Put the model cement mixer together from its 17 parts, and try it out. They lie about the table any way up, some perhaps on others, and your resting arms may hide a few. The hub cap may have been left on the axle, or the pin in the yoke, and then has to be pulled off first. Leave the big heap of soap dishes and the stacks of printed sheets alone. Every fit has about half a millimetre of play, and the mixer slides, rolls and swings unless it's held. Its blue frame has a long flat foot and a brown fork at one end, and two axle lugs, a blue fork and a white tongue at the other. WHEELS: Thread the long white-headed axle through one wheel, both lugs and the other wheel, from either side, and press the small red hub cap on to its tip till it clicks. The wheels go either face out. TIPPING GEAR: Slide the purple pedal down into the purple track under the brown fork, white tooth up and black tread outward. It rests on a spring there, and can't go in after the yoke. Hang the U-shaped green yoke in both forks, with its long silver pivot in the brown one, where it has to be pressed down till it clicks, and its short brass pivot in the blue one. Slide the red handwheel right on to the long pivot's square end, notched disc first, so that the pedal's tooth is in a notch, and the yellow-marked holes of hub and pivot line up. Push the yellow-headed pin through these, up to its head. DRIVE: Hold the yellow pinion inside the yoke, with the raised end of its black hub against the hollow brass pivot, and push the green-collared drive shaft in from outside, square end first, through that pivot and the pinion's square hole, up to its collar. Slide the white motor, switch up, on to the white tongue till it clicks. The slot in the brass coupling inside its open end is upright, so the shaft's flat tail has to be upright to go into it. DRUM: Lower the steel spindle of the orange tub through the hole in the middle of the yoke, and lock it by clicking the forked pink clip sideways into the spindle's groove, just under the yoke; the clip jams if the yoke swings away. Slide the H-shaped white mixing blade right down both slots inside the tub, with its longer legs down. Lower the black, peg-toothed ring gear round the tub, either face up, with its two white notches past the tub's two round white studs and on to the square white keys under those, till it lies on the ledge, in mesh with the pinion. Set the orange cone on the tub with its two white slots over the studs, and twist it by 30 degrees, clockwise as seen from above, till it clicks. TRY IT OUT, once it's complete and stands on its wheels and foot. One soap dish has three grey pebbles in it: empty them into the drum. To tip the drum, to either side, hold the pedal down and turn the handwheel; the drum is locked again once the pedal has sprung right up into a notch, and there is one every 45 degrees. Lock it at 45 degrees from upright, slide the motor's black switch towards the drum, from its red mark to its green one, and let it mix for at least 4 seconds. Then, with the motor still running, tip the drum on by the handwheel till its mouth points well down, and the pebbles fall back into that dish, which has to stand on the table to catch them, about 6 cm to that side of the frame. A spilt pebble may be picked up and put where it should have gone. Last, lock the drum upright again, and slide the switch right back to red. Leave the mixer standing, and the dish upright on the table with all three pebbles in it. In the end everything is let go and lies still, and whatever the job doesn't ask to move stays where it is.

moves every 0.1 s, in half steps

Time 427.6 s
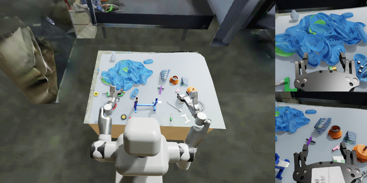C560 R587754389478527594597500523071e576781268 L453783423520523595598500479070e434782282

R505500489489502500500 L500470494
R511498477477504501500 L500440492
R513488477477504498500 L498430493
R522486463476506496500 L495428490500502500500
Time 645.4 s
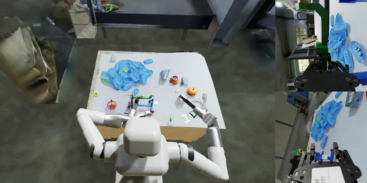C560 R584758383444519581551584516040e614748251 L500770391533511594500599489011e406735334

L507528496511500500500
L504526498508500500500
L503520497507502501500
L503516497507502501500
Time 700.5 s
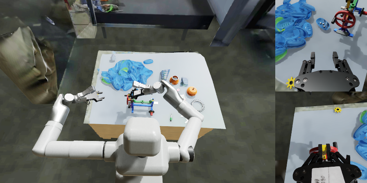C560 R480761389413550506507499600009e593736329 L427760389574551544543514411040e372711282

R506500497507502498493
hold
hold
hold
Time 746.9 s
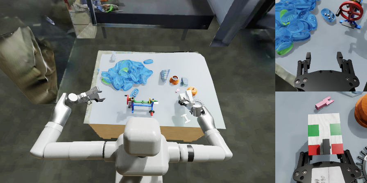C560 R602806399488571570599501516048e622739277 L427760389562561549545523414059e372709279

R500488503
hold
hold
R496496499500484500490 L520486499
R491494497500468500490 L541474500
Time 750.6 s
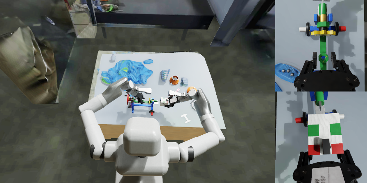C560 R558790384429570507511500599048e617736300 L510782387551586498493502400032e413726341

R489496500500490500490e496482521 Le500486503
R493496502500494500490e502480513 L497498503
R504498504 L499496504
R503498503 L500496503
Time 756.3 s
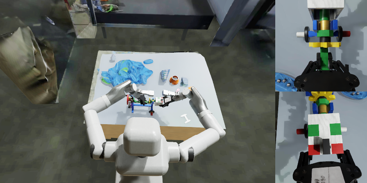C560 R547789385429570506507499600048e617731305 L515791387550586499494502400016e418730342

R484500499e500488508
R487500499e502486507
R490500499
R489500500
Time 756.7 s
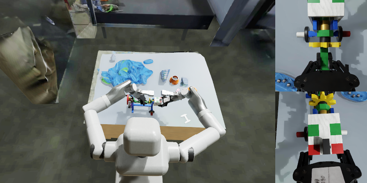C560 R544789385429570506507499600048e617730307 L515791387550586499494502400016e418730342

R486500500
R492500500
R492500500
R493500499
R493500499
R493500499
R493500499
R493500499
R493500499
R493500499
R493500499
R493500499
R493500499
R493500499
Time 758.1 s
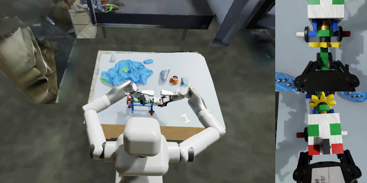C560 R544789385429570506507499600048e616730307 L515791387550586499494502400016e418730342

R497500500500500500514 L500500500500500500514
R500500500500500500510 L500498500500500500510
R501502501500500500507 L500498500500500500506
hold
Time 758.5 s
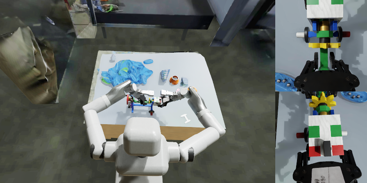C560 R544789385429570506507499600057e616730307 L515791387550586499494502400026e418729342

hold
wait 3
R520482497 L486476500
R538464495 L475454501
R556452514501508501500 L463436507504492498500
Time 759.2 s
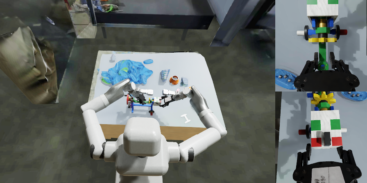C560 R548785385429570505507500600057e618728305 L512785387550586499494502400026e415727341

R560450527502516504500 L459428505504486496500
R559464539502524504469 L451434506504478493514
R554476545502528504469 L445444509505474491514
R538486539502524504478 L453462503504478493510
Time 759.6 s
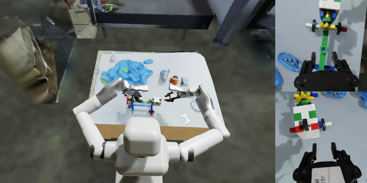C560 R558779392428567517523499597030e620726303 L503773388554584509509504401038e404725336

R539490534501522501494 L449470501503480494500
R542492534500524503500 L439470500503480494500
R546490535502526504500 L429470505504478493500
R549494533500526503500 L429474505504480493500
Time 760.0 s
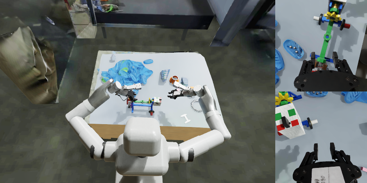C560 R566777399431566530539499592027e621725301 L491766388556581518523505403039e394726328

R549498530500526503500 L428478504503480494500
R548498531500524503500 L428478504501480496500
R550500528499524501500 L426480502503480494500e452482443
R552500530500526500500 L425482504503480494500e453478439
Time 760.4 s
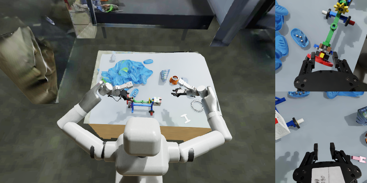C560 R576776405436565541554499584027e621725299 L478761388557578526536505407040e385725317

R553500525500526500500 L421486505503482497500
R553502523499526501500 L424486505504482496500
R556504522499526501500 L422488504503480494500
R557506521500524500500 L422490501501480496500
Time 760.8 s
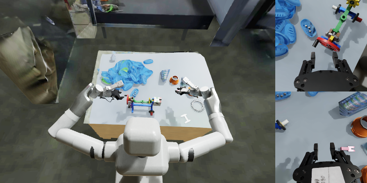C560 R586777411444564552568500573027e622725297 L463758388556575535548505412040e378721305

R557510518500524500500 L422492504503480497500
R558512517499526501500 L422494504504480496500
R560512515497526500500 L421496502503480494500
R563512515499526499500 L419498501503478494500
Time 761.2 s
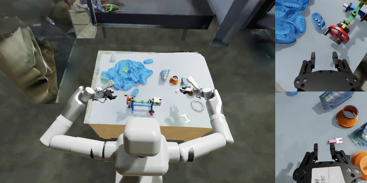C560 R597779414454565561580500560027e623726296 L449756389554572544559504419040e374716293

R563514512499526499500 L418500502503476494500
R561516511497524500500 L422502501501476496500
R565518509497526500500 L428506501501476496500
R572520511496528499500 L432512499503474494500
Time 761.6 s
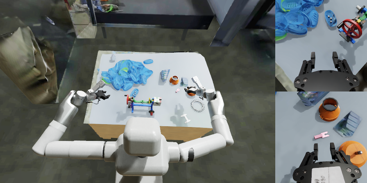C560 R610782417466566567589501545027e623726295 L435756390550568554572503430040e372710281

R562520507496524499500 L441514499503476494500
R561520508499524499500 L456520497501478496500
R557522504497522497500 L472522498500478494500
R554522501496520499500 L481522496500482494500
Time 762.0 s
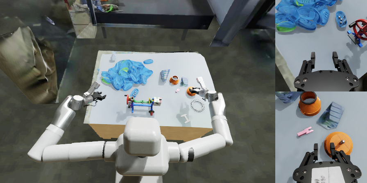C560 R622786418478568571596500530027e622727295 L428758390544565562582500442040e372706275

R538514503497514500500 L486516498501486496500
R531514502497512500500 L491510497500492500500
R527512501497510500500 L494506497
R524510501499508499500 L497504497
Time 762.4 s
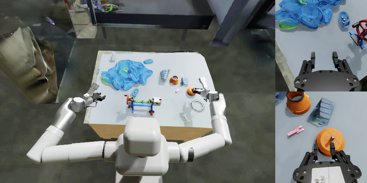C560 R629789419484569571598500522027e622728296 L427760390541564565584500446040e372705273

R521508501500508500500
R516506501500506500500
R514506500499506499500 L497502500
R513504501 L497502500
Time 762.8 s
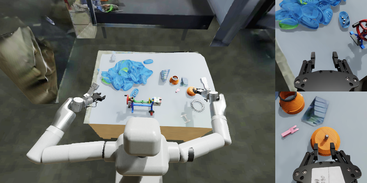C560 R632790419488569571598499518027e622728296 L427760390541564565584500446040e372705273

R513506501499504501500
R513504501499506501500
R506500500
hold
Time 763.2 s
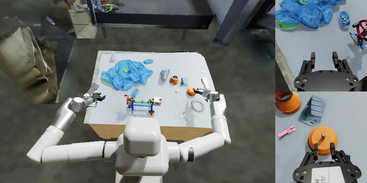C560 R634790419489569571599500515027e621729297 L426760390541564565584500446040e372705273

hold
hold
hold
R500516514
R499528527
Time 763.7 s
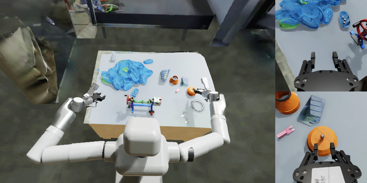C560 R634792420489570571599500515027e620730298 L426760390541564565584500446040e372705273

R494526527
R495518523
R498514520
R496514519
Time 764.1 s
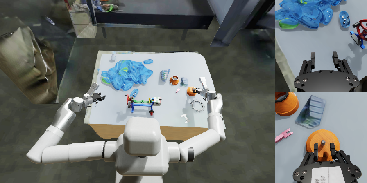C560 R633796425489570571599500515027e617732304 L426760390541564565584500446040e372705273

R496512516
R496510513
R496508510
R498506511
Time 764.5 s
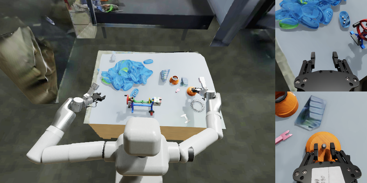C560 R633799427489570571599500515027e615733307 L426760390541564565584500446040e372705273

R498508511
R497506509501500499492
R497504506501500499492
R499502504500500500487
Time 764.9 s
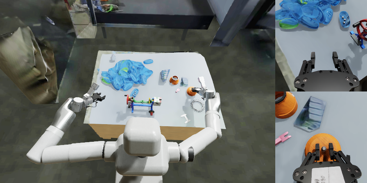C560 R633800428490569571599500515019e614734308 L426760390541564565584500446040e372705273

R497502503500498500491
R500500503500498500484
R500500503500500500488
R500500503500500500492
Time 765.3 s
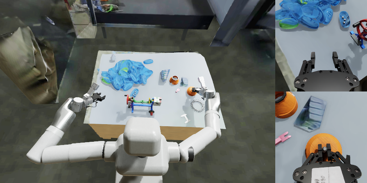C560 R633800428489570571599500515010e614734309 L426760390541564565584500446040e372705273

R499500501500500500492
R499500501500500500492
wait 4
R497482500
R497464500
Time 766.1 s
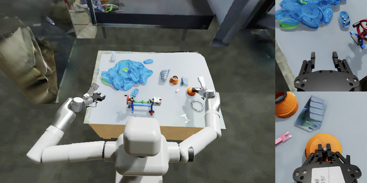C560 R632799428489570570599500515010e614733309 L426760390541564565584500446040e372705273

R501450501
R504448504
R503466503
R503484503
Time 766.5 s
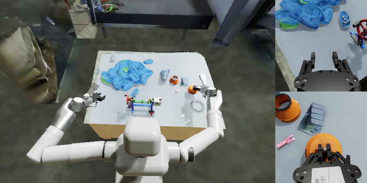C560 R632792428489570571599500515010e616730307 L426760390541564565584500446040e372705273

R503496500
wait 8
R491480483500500508492 L507496498505512491500
R482460467499500518492 L514494497509524484500
R479448455498500523492 L514494497508524486495
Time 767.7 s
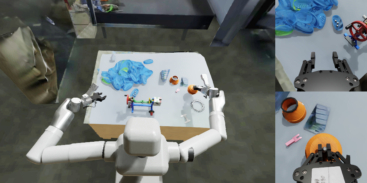C560 R630786424483569571598509515010e619729302 L429759389552558562578497437039e372705273

R472448457498500526492 L521490495508520488495
R471452461498500523492 L528486496508518488495
R466456463498500523492 L534486493508518488495
R461454466499500524492 L541484492508520488495
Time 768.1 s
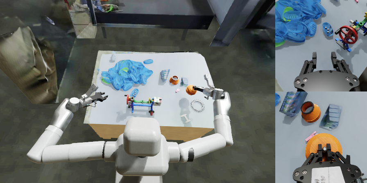C560 R623775417471565570595527515010e623725294 L435755388565550558568495427032e372706274

R459456467498500523492 L542482490507520490495
R455458469496500524492 L546480492508520488495
R448460473498500526492 L551476493508520488495
R450462475496500524492 L552476491508520488495
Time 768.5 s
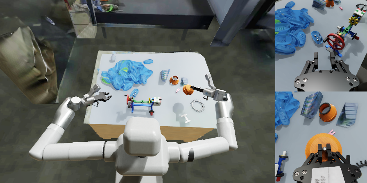C560 R613766411460560569589544514010e625723288 L444752386576542550557494418026e372708278

R446466476496500524492 L555472491510520487495
R443464479498500526492 L556472490510520487495
R440468479496500524492 L556472490508520488495
R440470482498500523492 L556472493508520488495
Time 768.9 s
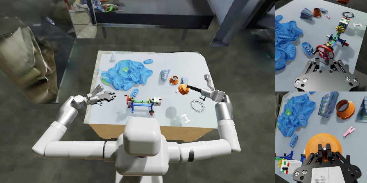C560 R601758408450552569579560513010e626721284 L455747383585532541545494411020e372711282

R434470485498498523492 L558470494510520487495
R434472485496498524492 L558472491510520487495
R462484491498500514492 L535482495505512494500
R460488493498500514492 L535484495505512494500
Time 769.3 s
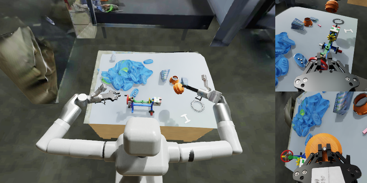C560 R591753405443546568571569512010e627720282 L463743382591525533535495407015e373715287

R445480492499500521492 L544478494508516491500
R428478489498500526492 L555476491510520487500
R456490491498500514492e500510494 L534482496505514491500
R456494491498498514492e499514499 L531486496505514491500
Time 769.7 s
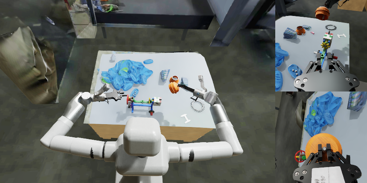C560 R580748404437538568560580511010e627720280 L472740380596518523524498403015e374720294

R442486495496500521492 L537484496508516491500
R423486491496500524492 L547484494508520488500
R449490493499500516492 L530488498505512491500e514532526
R450494492498498517492 L524492501507512493500e515534525
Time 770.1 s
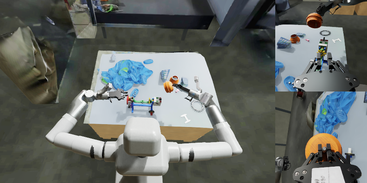C560 R569744403432529568548587510010e627722280 L478738380598511514514501401015e377725300

R442490495496500521492 L527494498507516490500
R423490491496498524492 L534492499507520487500
R449496493498498514492 L523494499505512491500
R449500493498498517492 L510496501
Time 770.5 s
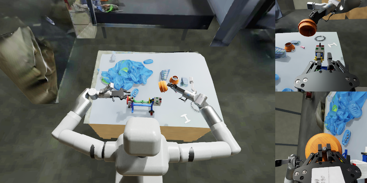C560 R558742402429520567536593510010e626725282 L483737379600505505505504400015e380730305

R439494495498502523492e489544506
R420496488497498527492e478582506
R450496492496498519492
R455500493496500519492
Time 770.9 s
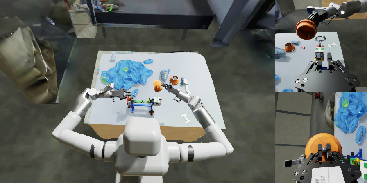C560 R547740401427511567522597508010e623736283 L483737379600504505504505400015e380730305

R440494493498502523492
R425498487497498527492
R426498485497498530492
R426498485497500530492
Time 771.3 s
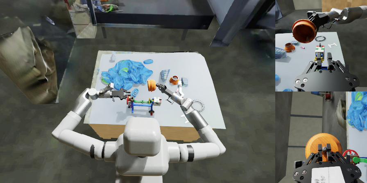C560 R534739400426499568504600507010e617747284 L483737379600504505504505400015e380730305

R427504484497498527492e446582499
R430506481497498527492e433592492
R439504483497500530492
R446506482496500524492
